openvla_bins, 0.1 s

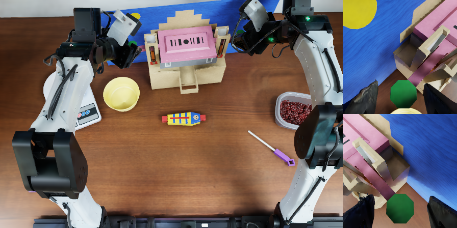R 202 -229 830, -54 -17 82, 63 -73 26, 52. L -115 -196 819, 44 -28 85, 79 58 -22, 54. Camera 895, -1 -35 -94

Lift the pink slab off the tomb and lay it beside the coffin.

128 128 128 128 128 128 139 128 128 128 128 128 128 147
